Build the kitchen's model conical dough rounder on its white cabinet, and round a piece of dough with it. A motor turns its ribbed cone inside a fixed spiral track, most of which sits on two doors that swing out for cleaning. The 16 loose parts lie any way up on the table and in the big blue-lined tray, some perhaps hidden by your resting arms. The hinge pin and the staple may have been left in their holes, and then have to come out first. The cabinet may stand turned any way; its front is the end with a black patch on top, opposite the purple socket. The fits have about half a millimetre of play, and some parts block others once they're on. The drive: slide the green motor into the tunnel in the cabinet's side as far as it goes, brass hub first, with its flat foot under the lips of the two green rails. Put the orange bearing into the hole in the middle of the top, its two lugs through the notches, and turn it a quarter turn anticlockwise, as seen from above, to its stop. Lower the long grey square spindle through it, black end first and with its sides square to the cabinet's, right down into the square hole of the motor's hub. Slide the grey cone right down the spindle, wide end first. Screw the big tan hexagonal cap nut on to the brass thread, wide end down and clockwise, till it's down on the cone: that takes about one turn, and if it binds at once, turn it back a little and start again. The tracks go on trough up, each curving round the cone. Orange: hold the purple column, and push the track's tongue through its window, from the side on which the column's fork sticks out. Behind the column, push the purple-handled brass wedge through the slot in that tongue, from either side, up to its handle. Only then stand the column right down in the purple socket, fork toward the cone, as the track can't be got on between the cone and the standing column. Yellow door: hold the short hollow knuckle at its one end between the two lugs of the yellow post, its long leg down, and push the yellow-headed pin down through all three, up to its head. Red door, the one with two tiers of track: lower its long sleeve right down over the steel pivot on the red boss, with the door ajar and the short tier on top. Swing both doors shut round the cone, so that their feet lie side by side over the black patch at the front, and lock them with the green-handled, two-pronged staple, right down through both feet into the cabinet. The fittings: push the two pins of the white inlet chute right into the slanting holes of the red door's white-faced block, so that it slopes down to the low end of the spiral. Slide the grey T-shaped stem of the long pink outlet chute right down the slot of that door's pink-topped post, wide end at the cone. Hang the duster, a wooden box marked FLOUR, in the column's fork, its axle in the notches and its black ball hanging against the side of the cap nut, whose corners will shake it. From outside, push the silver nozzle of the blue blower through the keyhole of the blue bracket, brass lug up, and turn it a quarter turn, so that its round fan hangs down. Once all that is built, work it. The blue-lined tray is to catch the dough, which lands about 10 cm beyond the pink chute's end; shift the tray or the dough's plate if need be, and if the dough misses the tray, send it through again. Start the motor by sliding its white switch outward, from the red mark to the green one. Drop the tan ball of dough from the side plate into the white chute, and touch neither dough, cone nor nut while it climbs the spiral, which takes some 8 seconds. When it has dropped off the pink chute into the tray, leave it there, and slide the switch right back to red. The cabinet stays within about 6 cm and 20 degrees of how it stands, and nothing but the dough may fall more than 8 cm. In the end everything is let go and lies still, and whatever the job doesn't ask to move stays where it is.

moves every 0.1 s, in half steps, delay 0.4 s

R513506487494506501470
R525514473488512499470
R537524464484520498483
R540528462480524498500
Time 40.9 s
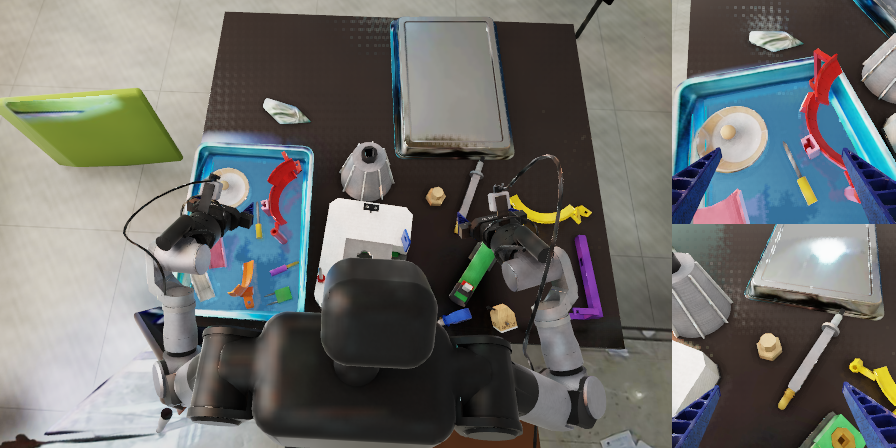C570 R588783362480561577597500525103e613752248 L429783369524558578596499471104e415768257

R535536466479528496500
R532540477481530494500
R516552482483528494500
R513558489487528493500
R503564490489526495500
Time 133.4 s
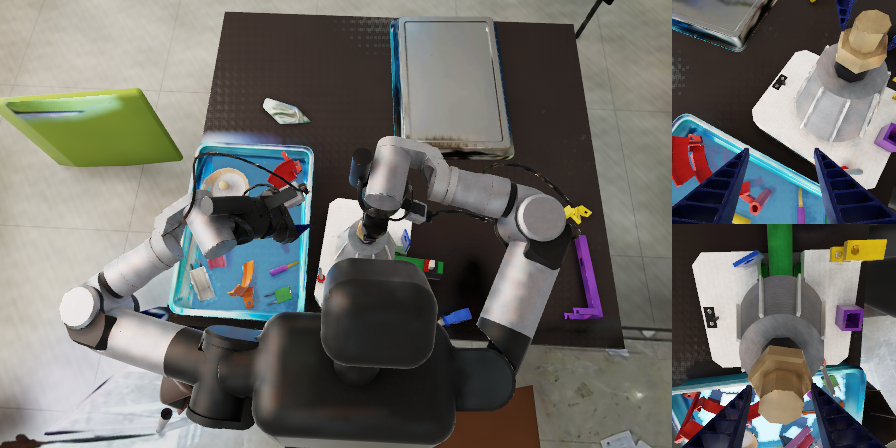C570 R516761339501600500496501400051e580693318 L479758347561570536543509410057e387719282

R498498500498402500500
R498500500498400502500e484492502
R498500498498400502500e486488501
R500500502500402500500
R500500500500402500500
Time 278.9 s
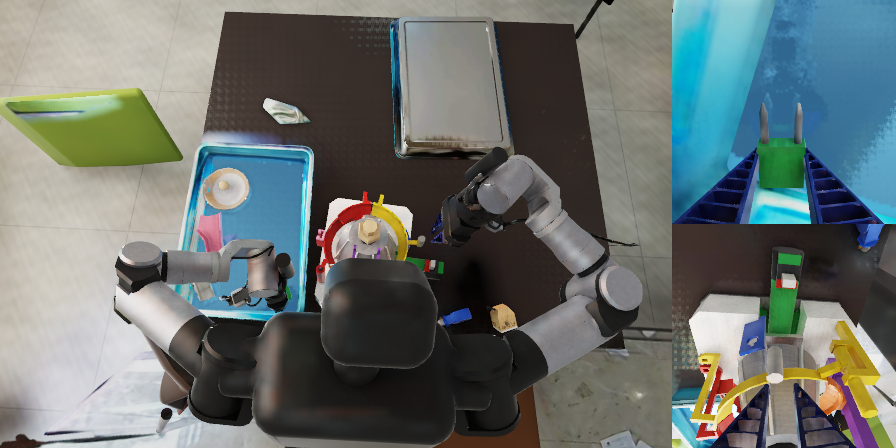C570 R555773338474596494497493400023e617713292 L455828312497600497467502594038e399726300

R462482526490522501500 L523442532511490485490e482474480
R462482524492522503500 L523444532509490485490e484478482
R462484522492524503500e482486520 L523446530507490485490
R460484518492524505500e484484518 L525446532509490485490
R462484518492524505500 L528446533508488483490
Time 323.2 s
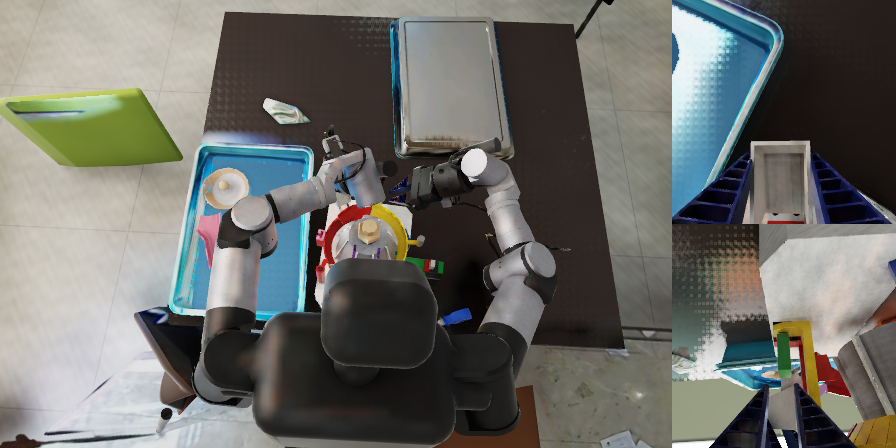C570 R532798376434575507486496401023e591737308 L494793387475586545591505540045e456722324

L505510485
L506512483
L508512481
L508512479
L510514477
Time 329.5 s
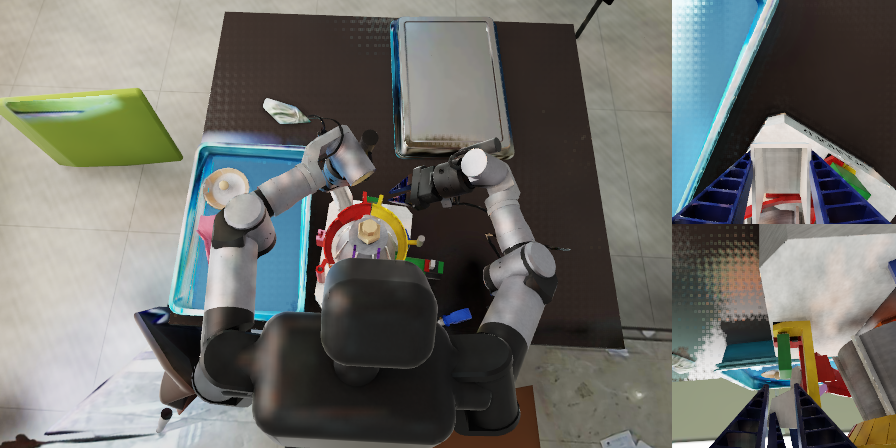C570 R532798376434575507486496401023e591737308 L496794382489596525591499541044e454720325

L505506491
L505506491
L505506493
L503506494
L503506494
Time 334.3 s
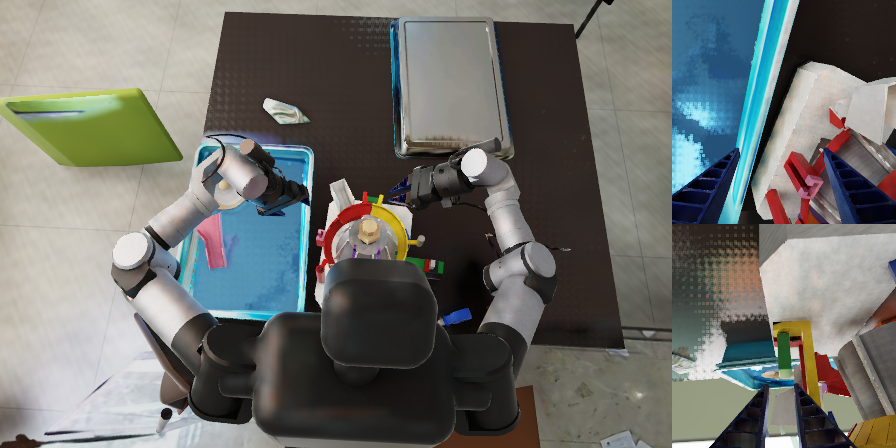C570 R532798376434575507486496401023e591737308 L468790362535593514589463526073e403722305

L441520474511496505500
L441520476513496507500e470486445
L439522476513496511500e475484448
L439524476513496513500
L441524478514498517500
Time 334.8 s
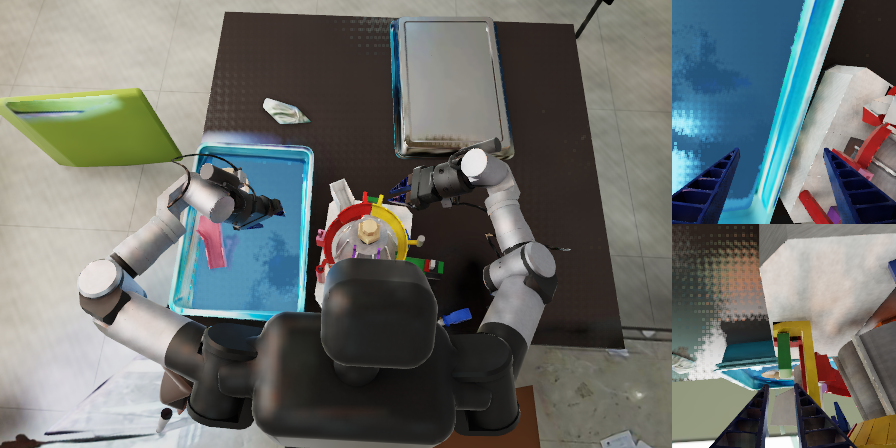C570 R532798376434575507486496401023e591737308 L454795357538590521587458526073e391719291

L441524478514500519500
L441524476514500521500
L441524474514500523500
L445524473515502525500
L445524473513504525500
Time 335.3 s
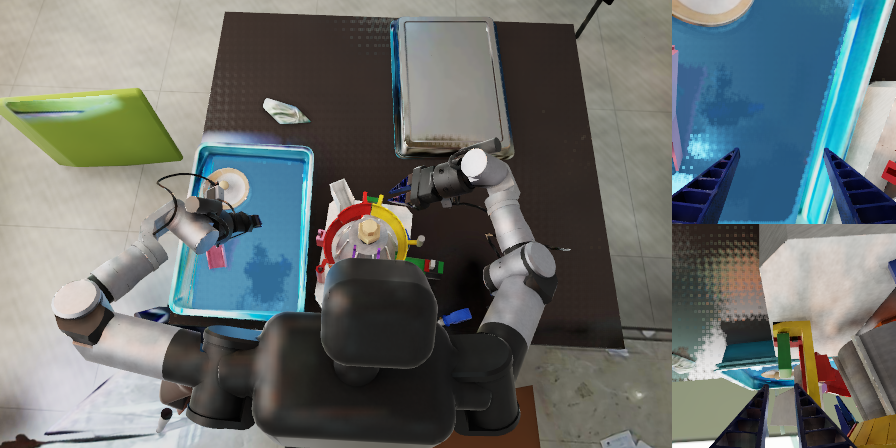C570 R532798376434575507486496401023e591737308 L436801352525590536591465524073e384712278

L470516481508504515500
L476514482505502514500
L470512485508502515500
L472514483507502513500
L476510486505502512500
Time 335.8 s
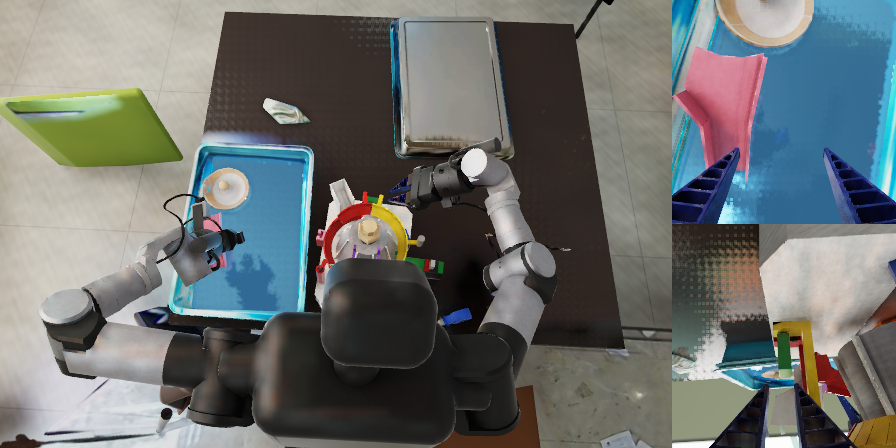C570 R532798376434575507486496401023e591737308 L421806347507587548597482519073e383707271

L483508488503502510500
L491502495
L493504495502500504500
L489504495505500506500
L491504491
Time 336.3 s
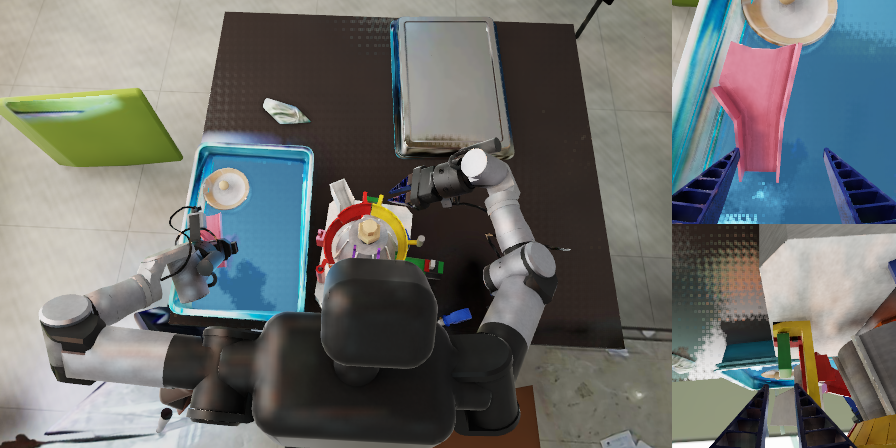C570 R532798376434575507486496401023e591737308 L414809344497584554598493516073e382707269

L495502494
L494500499502502504500e499508492
L492502497503502506500
L491504493503500506500
L494502497
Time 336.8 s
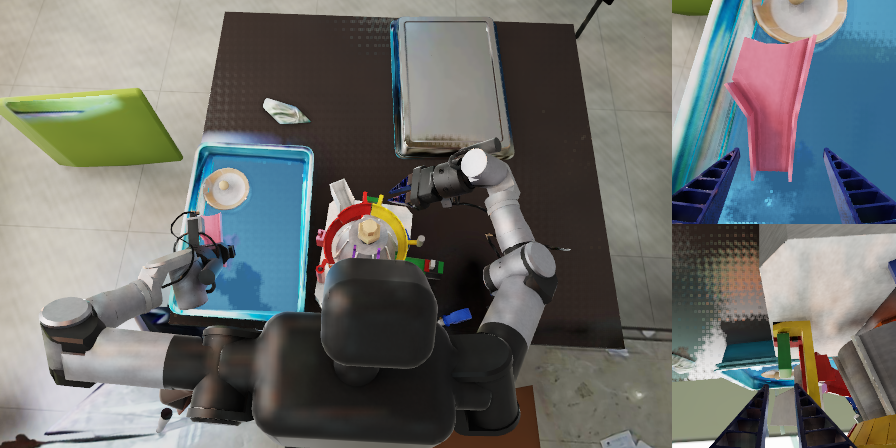C570 R532798376434575507486496401023e591737308 L411810342494583556599496516073e382707267

L498502496
hold
hold
hold
hold
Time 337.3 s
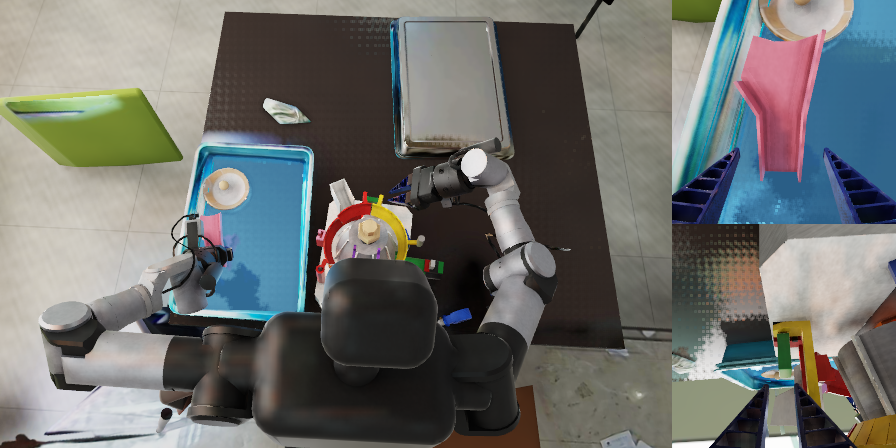C570 R532798376434575507486496401023e591737308 L409811342491582557599500515073e382709266

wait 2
L501506506502502500500
L499512510
L495522513500502502500
L494524517502504502500
L494524517
L493520515
L497516512
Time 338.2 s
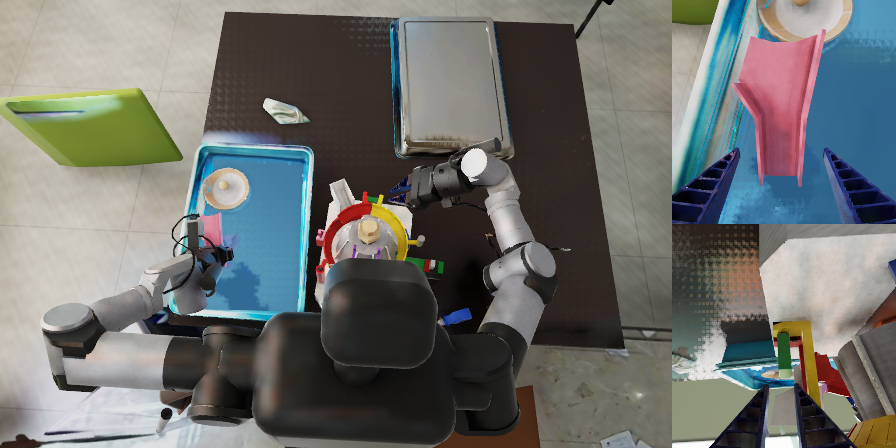C570 R532798376434575507486496401023e591737308 L409812343492581558599500514073e382711265

L499514510
L499512508
L498506504
L498506504
L498510504
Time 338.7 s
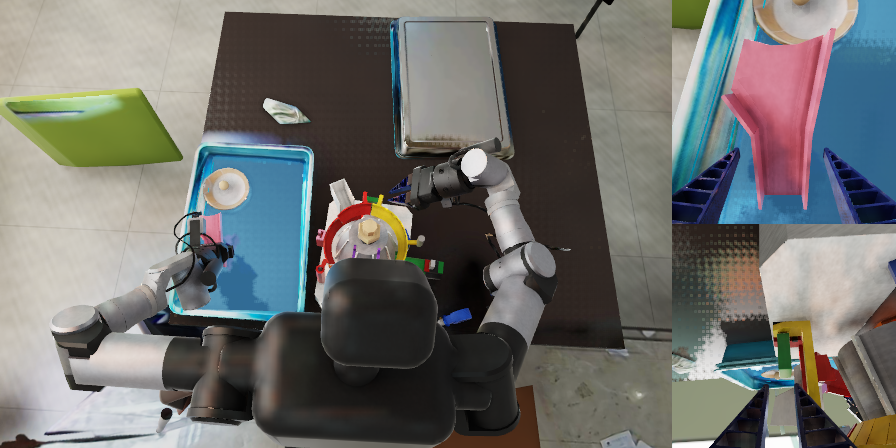C570 R532798376434575507486496401023e591737308 L408817347493580559599500512073e382717266

L499512506
L499510506
L500506504498500500460
L500502500498500500460
L498500500500500500460
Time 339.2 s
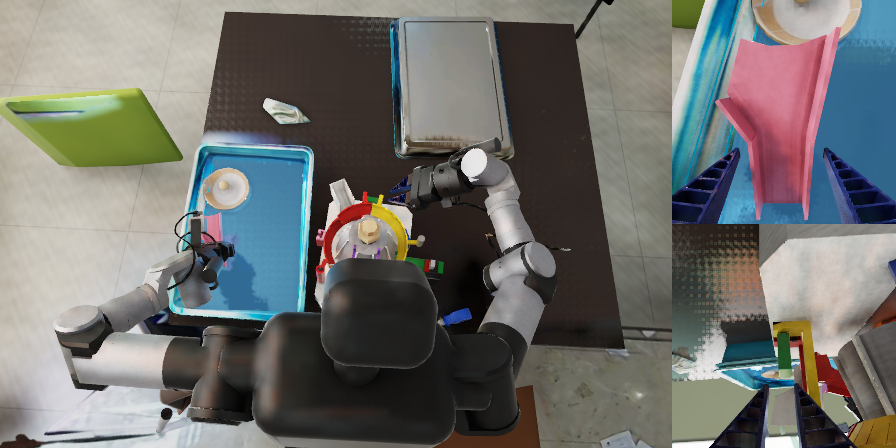C570 R532798376434575507486496401023e591737308 L408819348493580559599500512073e383720266

L498502500500500500460
L498502500500498500460
L498500500500498500460
hold
hold
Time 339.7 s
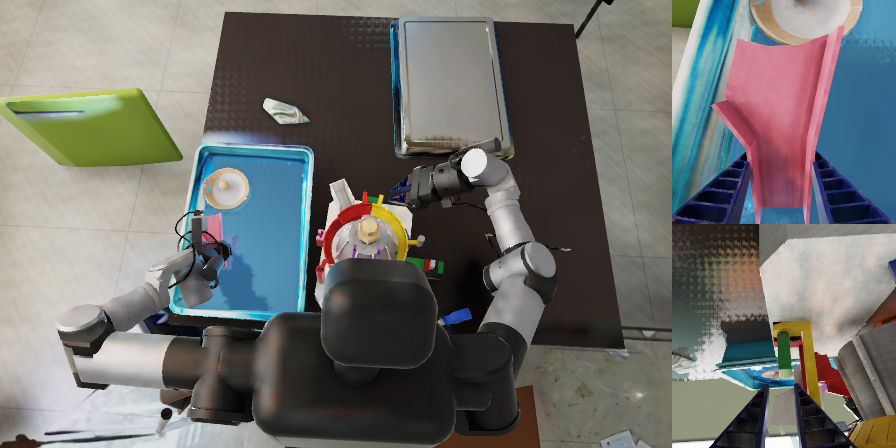C570 R532798376434575507486496401023e591737308 L408820349493581559599500512048e383721267

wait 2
R518492496500500500540 L498490500
R537486492500500498540 L500478500
R555486486502500496540 L500462500
R558488480501498494524 L502452500
R561496472503498488511 L522452496498514502490
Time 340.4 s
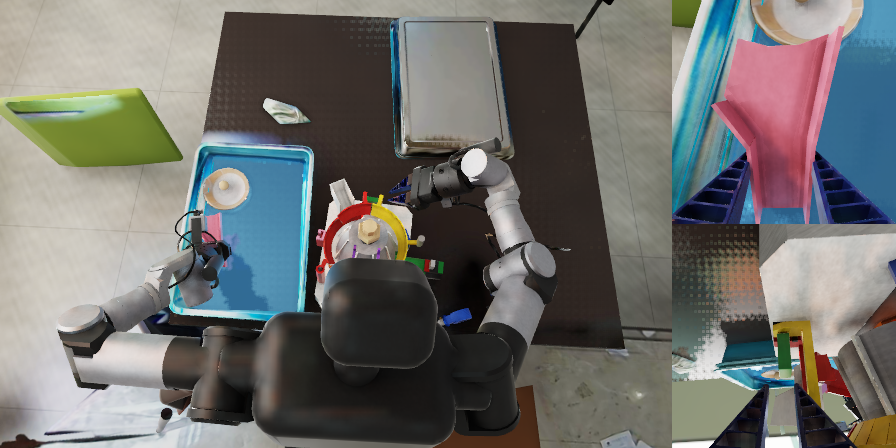C570 R533798376434575507486496401030e592736307 L408820349493581559599500513048e383720267

R557500468505498485500 L541456492498526502490
R552510462506496479500 L550458495498530500490
R550516459507494475500 L550458495496530502490
R543522451507492473500 L552456499496532502490
R541524448507494469500 L553456503496534502490
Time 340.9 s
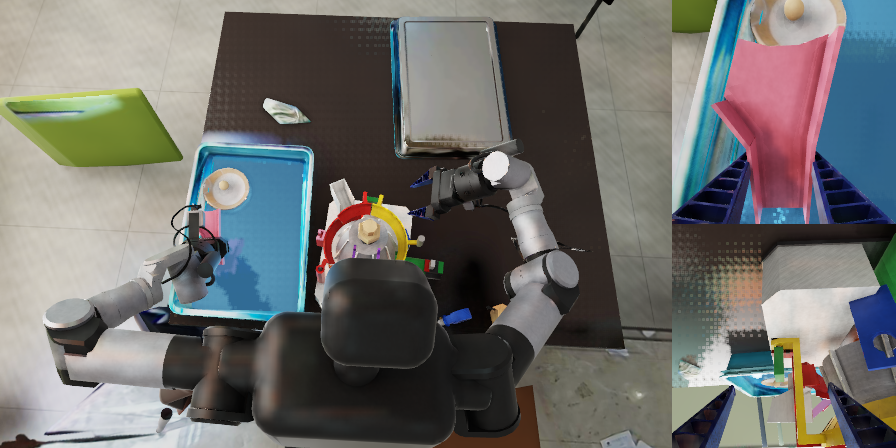C570 R548795371440580508486499401079e602733302 L410809348495581558600501506048e382710268

R536524444509494469500 L551458507496534502490
R534524444511492469500 L551458509496534502490
R534524440509490467500 L551458509496534504490
R532522440509490467500e524490463 L549460509496534504490
R530520441511492469500e522494462 L551462511494536503490
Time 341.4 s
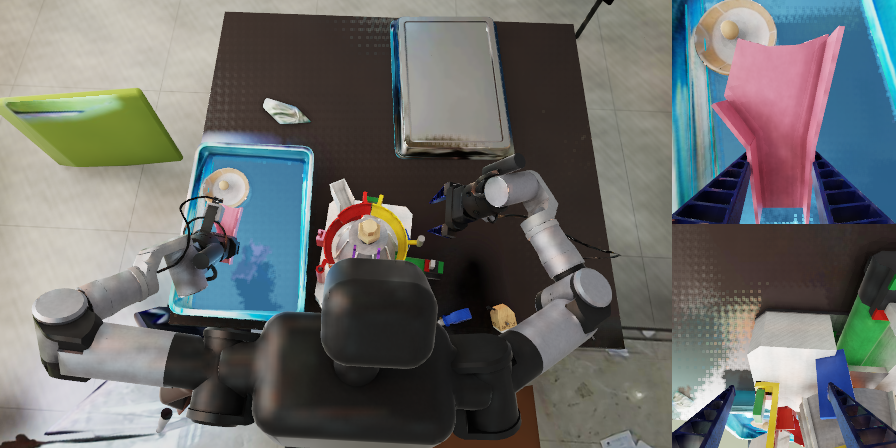C570 R561799360462592512491510401079e614729291 L423799347510584554597503477048e383699270

R530518441511492471500 L548464513494534503490
R530518441511492469500 L546464513496532502490
R530522437511492469500 L545466509496534504490
R528520437511492471500 L545468509496534504490
R529520435511494473500 L547468509496534502490
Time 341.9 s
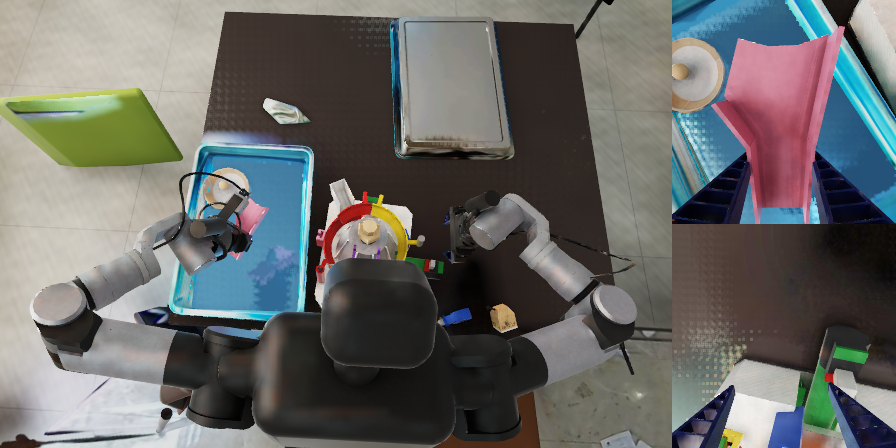C570 R571805347491597521502521402079e621725281 L437789347523588542584504446048e384698274

R527518435511494473500 L547470507494534503490
R529518433509494473500 L545472505494534503490
R525518433510494477500 L545474505496534502490
R525520433510496477500e499540456 L543476506496532502490
R525520431510498479500e495546450 L545478503494534505490e532534553
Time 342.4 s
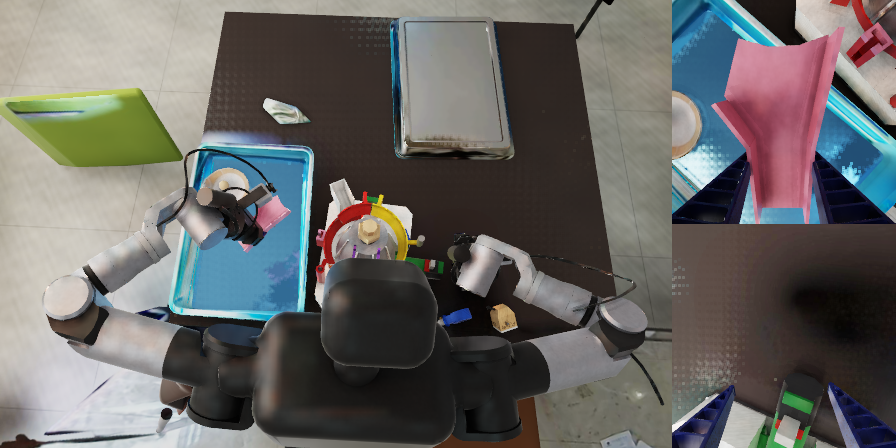C570 R581809333518592534514532406079e624724274 L449782348532591528562503421048e386705282

R525520429508500481500 L545480503494534505490e536530555
R527520429508500481500 L545482505498534502490
R525522433510500483500 L543486504498534504490
R529524431509502485500 L544490501496534504490
R531524434509504485500 L543494504498534504490
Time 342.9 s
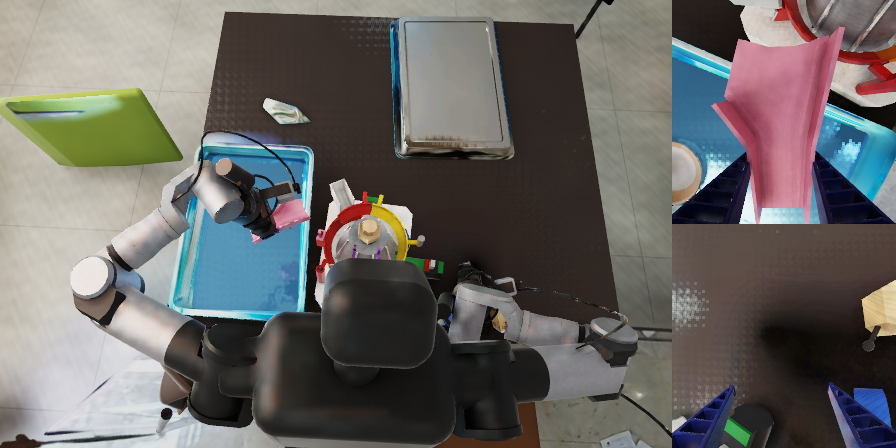C570 R590812318537581546526539411079e625731264 L460776348534593512533500406048e393713294

R520516458503504492500e491516453 L524496504500520502490
R517518466501502494500e493510454 L518500502500514502490
R523514473507504493500 L520502502500518504490
R521516466506504495500 L522502502500516504490
R516512476 L518502502500514502490
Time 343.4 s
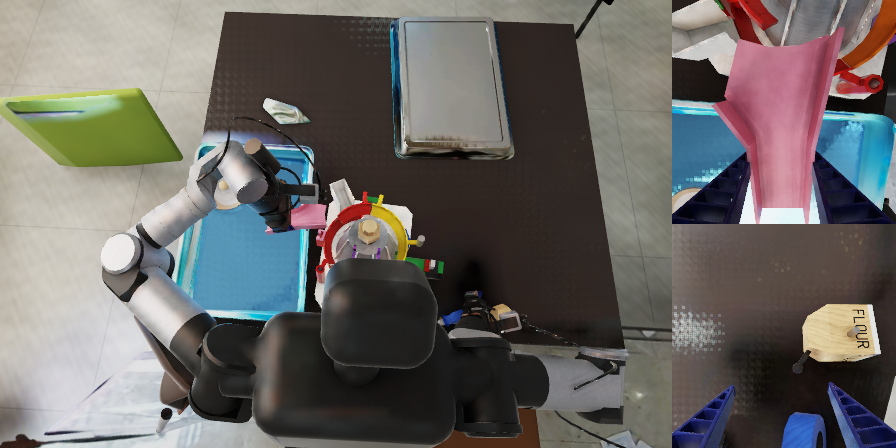C570 R597816303549569553531544415079e623737252 L471774348533594500504499400048e403717306

R514514478502502498500 L518504502500516502490
R509506489e493504475 L510504501500508502490
R507508489e493504473 L508504501500508502490
R509506491502502500500 L510504501502510502490e509486509
R511506491 L512504501502508502490e509484509
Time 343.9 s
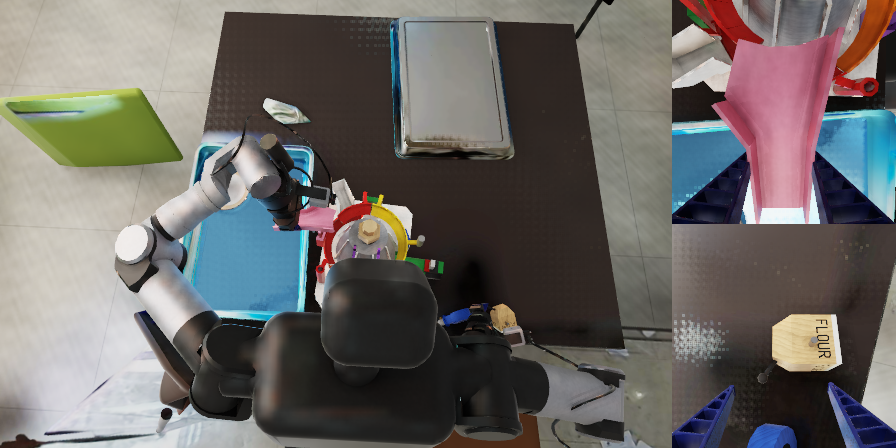C570 R602819297553564556531547417079e622738244 L476775348530595496489499401048e408718311

R505506493502502498500 L506502499
R506504495 L508502499500506500490
R505508491 L510504501500508502490
R507508491502502500500 L510504499500508502490
R507506493e496500482 L508504501502508502490
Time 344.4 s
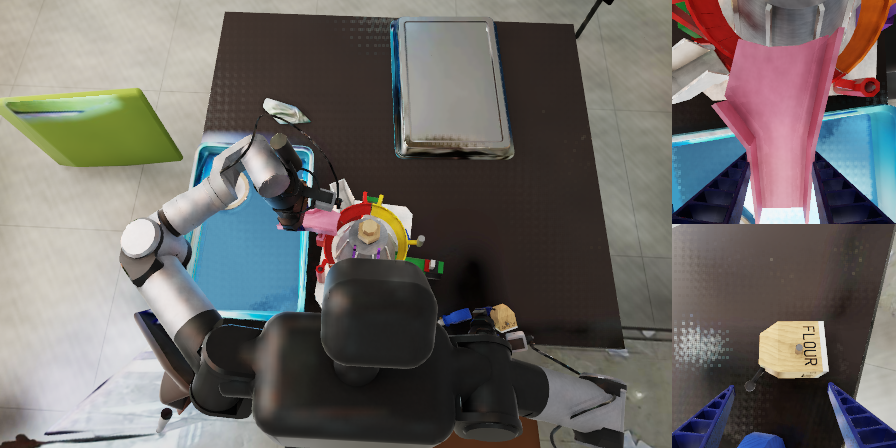C570 R604820296554562556530548418079e621738240 L478776348528596494482499402048e411716313

R503504494e496500484 L504502502
R502502498
hold
hold
hold
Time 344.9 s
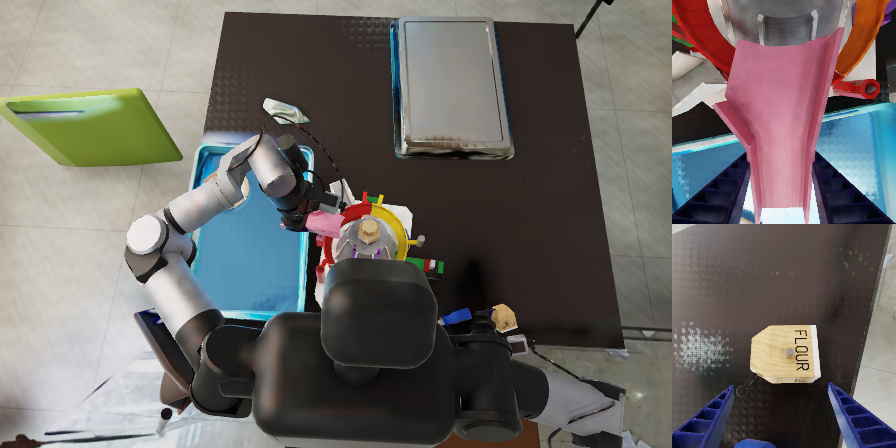C570 R606822294555561557530549418079e621738238 L480777348527596493477500403048e413717314

L500502500
L500506498
L502508498
L502510496
L502510498
L502510498
L502510500
L502510500
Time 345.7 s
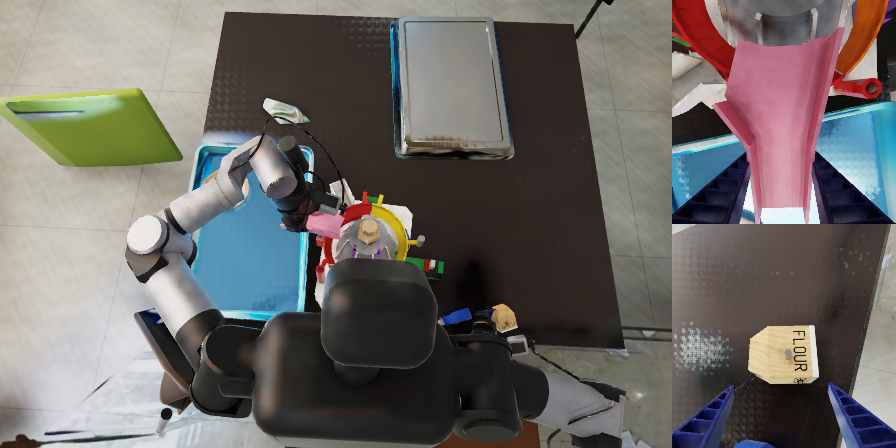C570 R606822294555561556530549418079e621738238 L480778348526596493476500403048e413717314

L502510500
L500510500
L500512500e496496498
L500512500e496496498
L500510500
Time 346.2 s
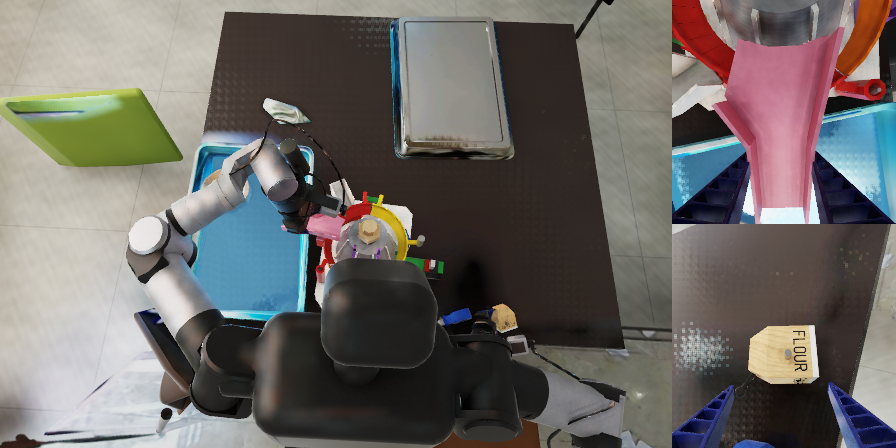C570 R606822294555561556530549418079e621738238 L480780348526596493476500403048e413718314

L500510500
L500512500
L500512500
L500514500
L500514500
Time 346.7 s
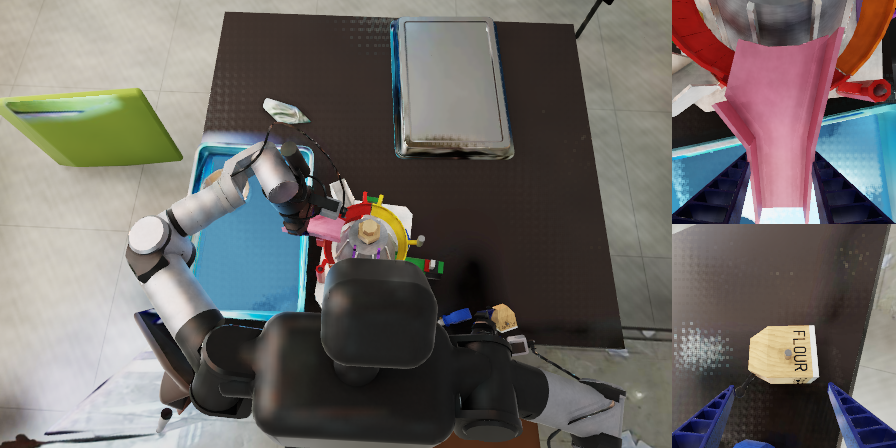C570 R606822294555561556530549418079e621738238 L480783348526596493476500403048e412718314

L500512500
L500512502
L500510502
L500510500
L500512500
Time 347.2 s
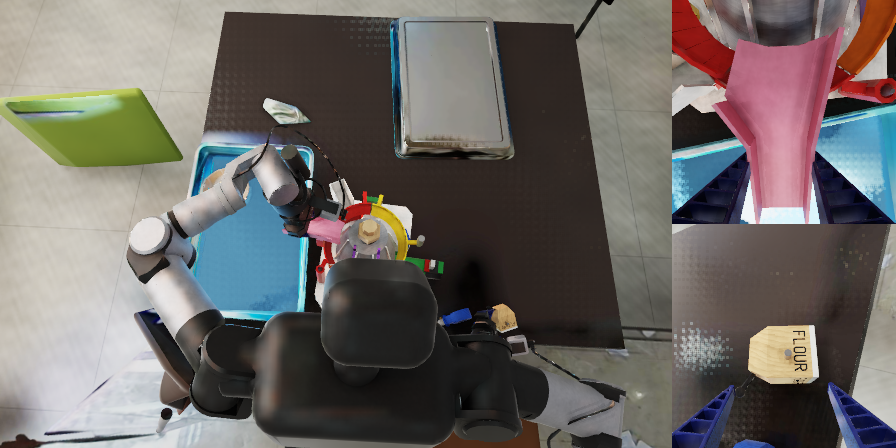C570 R606822294555561556530549418079e621738238 L480786348526596493476500403048e412720313

L500514500
L500512500
L500512502
L500514502
L500514500
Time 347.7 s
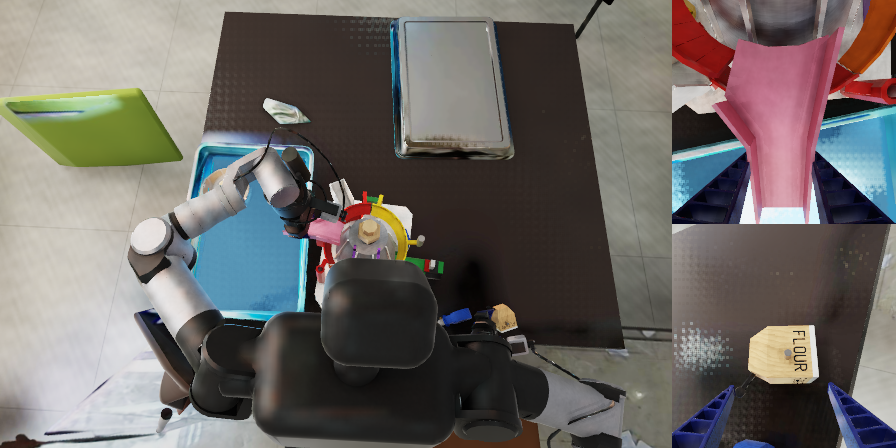C570 R606822294555561556530549418079e621738238 L480788348526596493476500403048e412721313

L500512500
L500510502
L500510502
L500510500
L500510500
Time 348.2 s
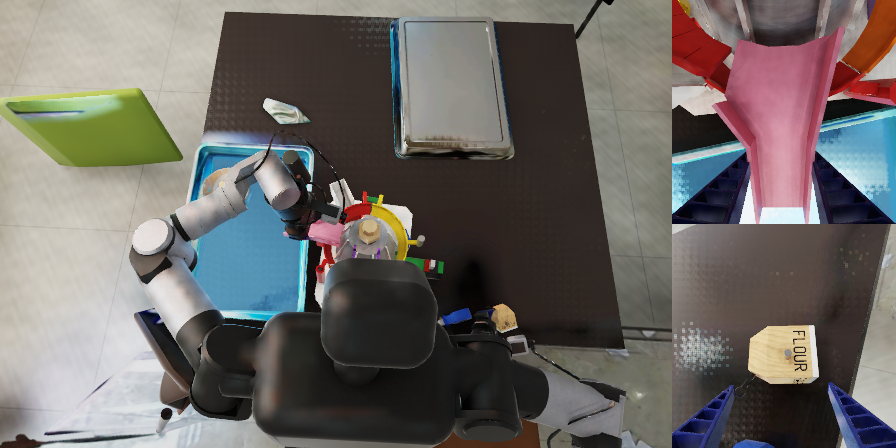C570 R606822294555561556530549418079e621738238 L480791348526596493476500403048e412722313

L500512502
L500500500
hold
hold
hold
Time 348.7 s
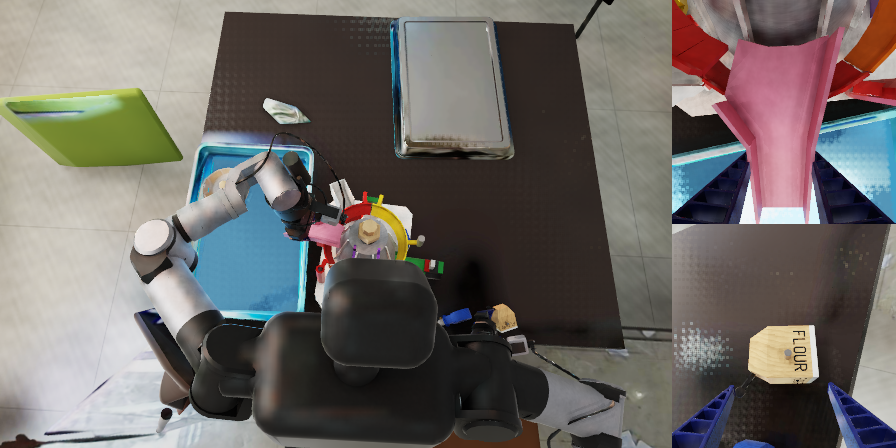C570 R606822294555561556530549418079e621738238 L480793348526596493476500403048e413723313

R508504503500500500508 L500502500500500500520
R515508509500500500508 L500502500500500500520
R526508515 L500500500500500500516
R528510519
R518504514
R511506513
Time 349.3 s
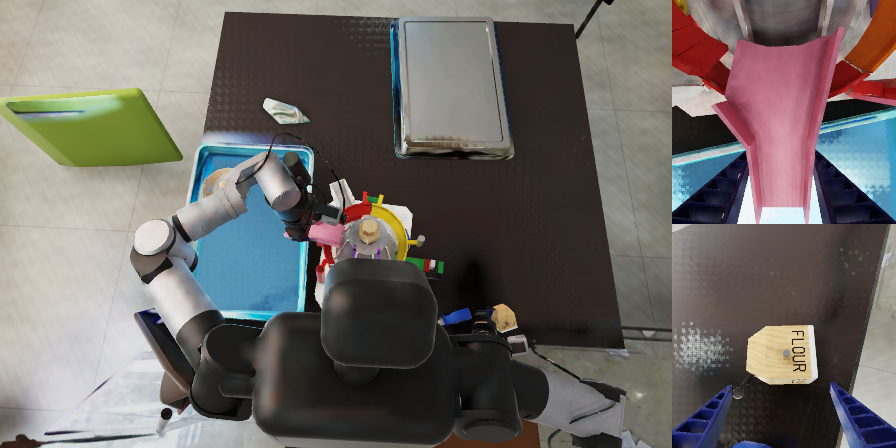C570 R607823294555562556529549418084e621738238 L480793348526596493476500403057e413723313

R512512515
R514510515
R509508511
R509506511
R505504508
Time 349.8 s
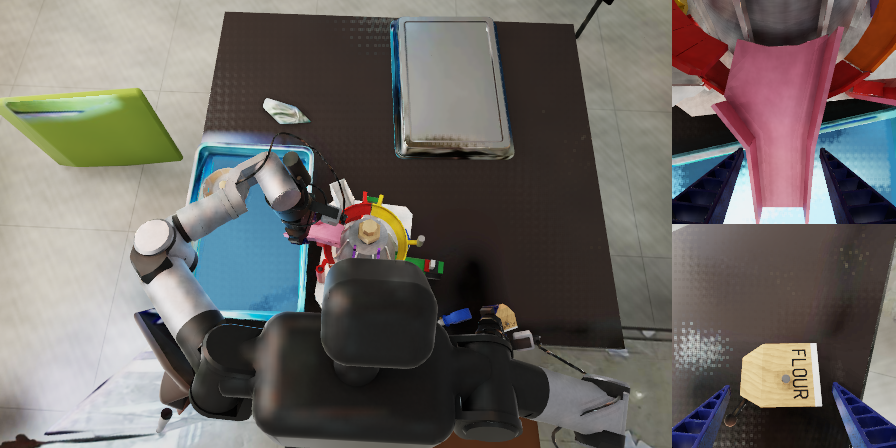C570 R611825297555562556530549418086e622737240 L480793348526596493476500403066e413723313

R505502508
R505504508
R507506509
R507506509
R503502508500502500460
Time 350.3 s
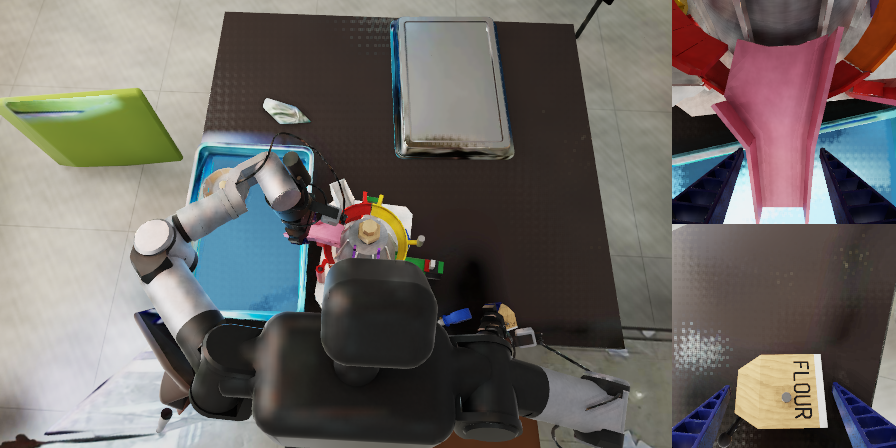C570 R613827299555562556530548418086e622737241 L480793348526596493476500403066e413723313

R500498504500502500460
R498498504502500500460
R500498502500500500460
R500500500500500500460
R500498502500500500460e499500492
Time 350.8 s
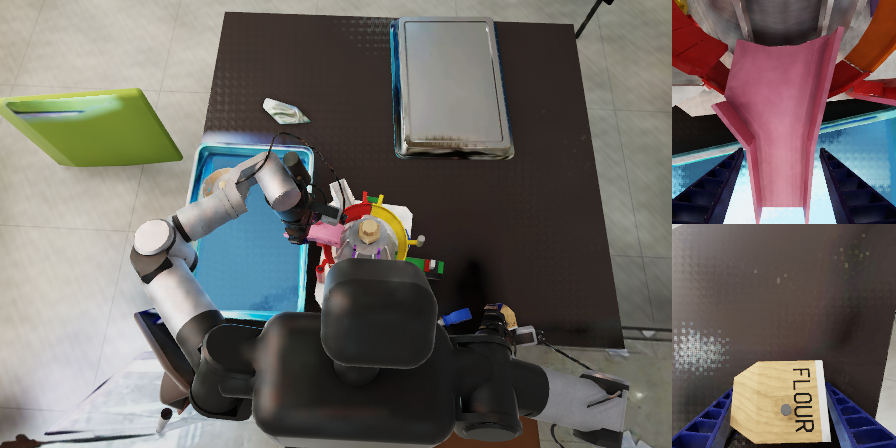C570 R614829301556562556529548417067e622737242 L480793348526596493476500403066e413723313

hold
hold
hold
hold
R500486500 L498490500
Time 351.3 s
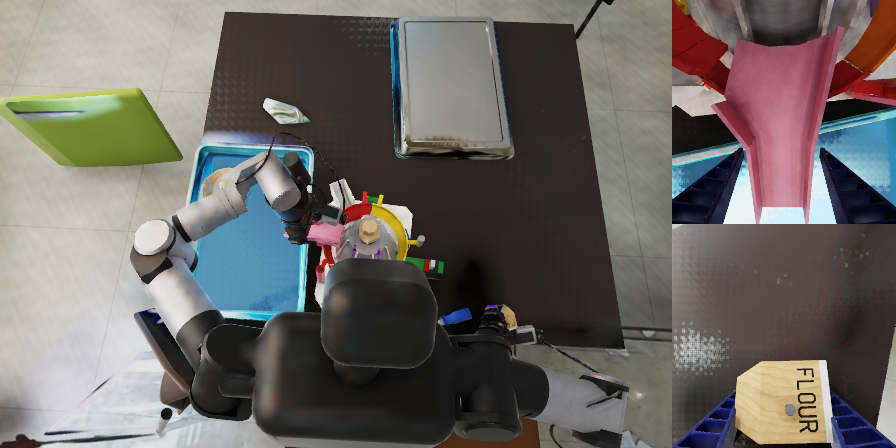C570 R614829301556562556529548417062e622737241 L480793348526596493476500403066e412723313

R500474500 L494480501
R502458502 L490468503
R500450502 L488460503
R480464520497508514490 L488454505
R460480536495516529490 L490452505500500500500
R452478557497518532490 L507464505489492495507
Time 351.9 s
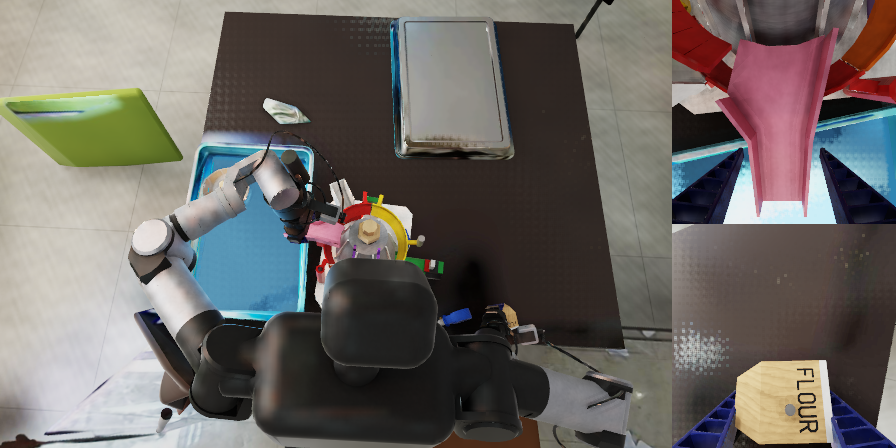C570 R614825301556562556529548417062e623735241 L480790348526596493476500403066e412722313

R453480555495520531490e501504530 L521478506481482490507
R456478557497520528490e499510528 L525482506481478490500
R458478557497520530490 L525480506481478492500
R462478558495520529490 L525480506483476492500
R464476560495522527490 L523480506483476492500
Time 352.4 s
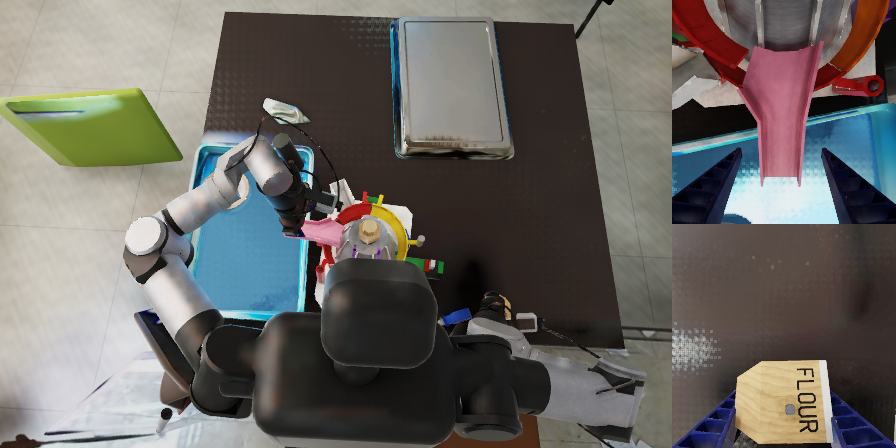C570 R607819307548575544509546412062e625731247 L479780348530595489480495402071e412717314

R464476560493522527490 L521480506483476492500
R466476560493524527490 L521480506483476494500
R468474564493524527490e482526542 L521480506485474493500
R468472562491524527490e481526546 L521478506485474493500
R472468561490526523490 L521480506485474493500
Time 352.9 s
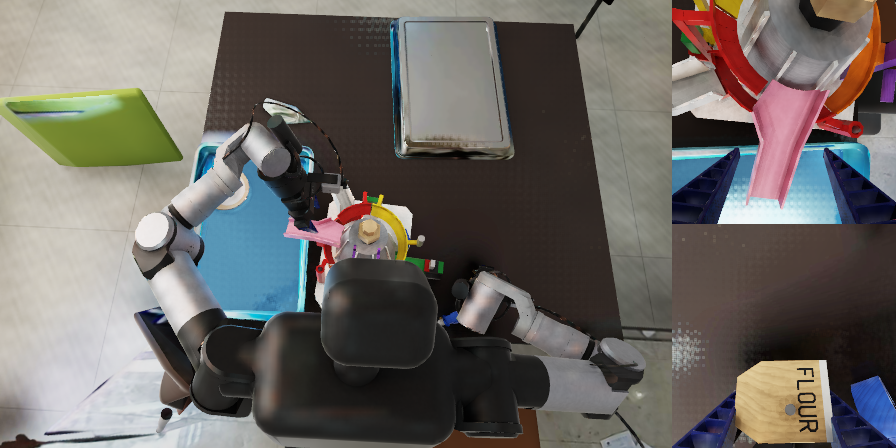C570 R595815319532590529479537410062e625733258 L486775349541589481500479402073e416718316

R474466563492524521490 L521482508485474493500
R474464561492524519490 L521482508485474493500
R476460557492524517490 L521482506485474495500
R475456555492520517490e486476560 L521484504485474495500
R477456553493520515490e488466558 L521484506487474493500
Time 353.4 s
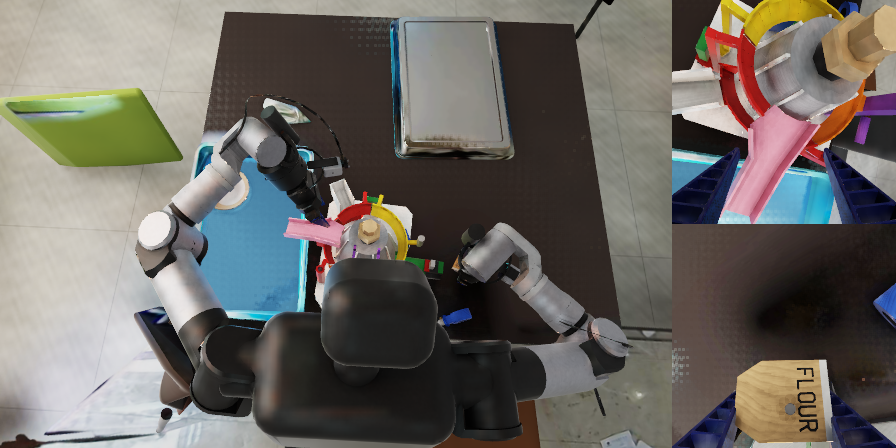C570 R586809331516598515454521414062e621738269 L491770350550584479520465408073e417718317

R483454552495520511490 L519486506487476493500
R478452544495516513490 L517486504485476493500
R474448543497516512490 L517486504485474493500
R472448541497516512490e490458539 L517486504485474495500
R463450536498514516490e495454533 L517488504485474495500
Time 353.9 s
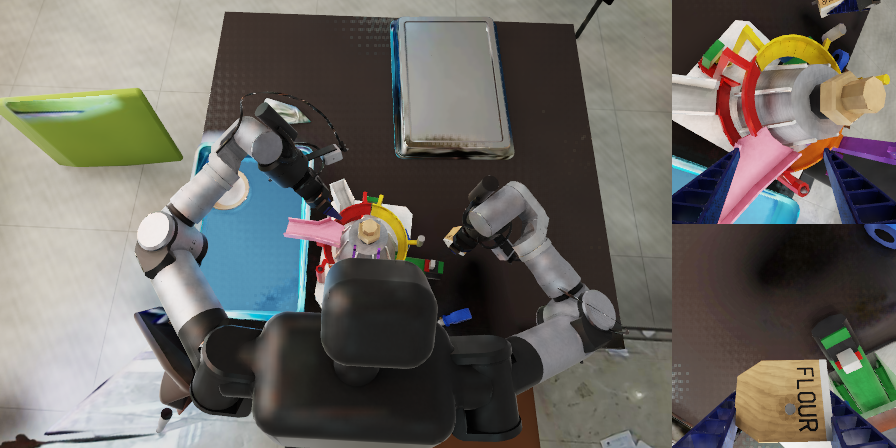C570 R578798346500600505434503425062e615735285 L497764352560578482541451423073e417718316

R467450534499514514490 L517488504487474493500
R456456527502514518490 L515490505485476493500
R448458521502512524490 L515490505485476493500
R441466516503514526490e504488502 L515490505485474493500
R437470513503516528490e508492495 L514490503485476493500
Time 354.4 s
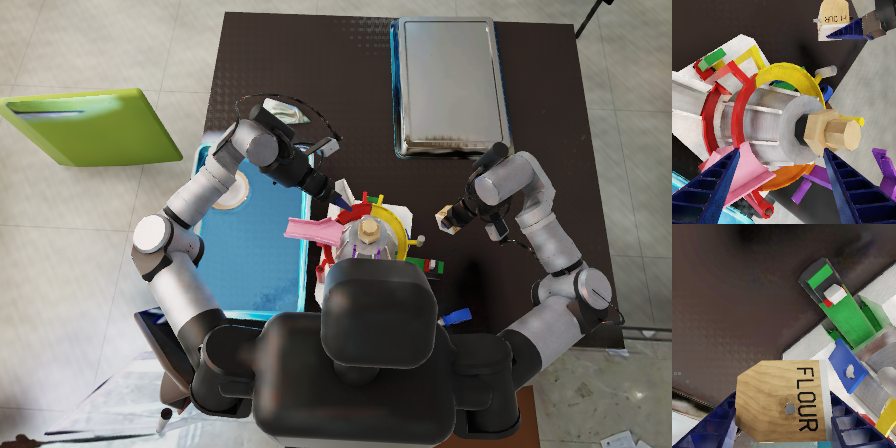C570 R570785355487599502425491435062e612728294 L502761354568572488555439443073e415719315

R440478506503514528490 L513492505485476493500
R436484503505514530490 L511492505485476493500
R434486501505514530490 L511494505483476494500
R432486499505516532490 L511494505483476494500
R432484501507516531490 L509496505483476494500
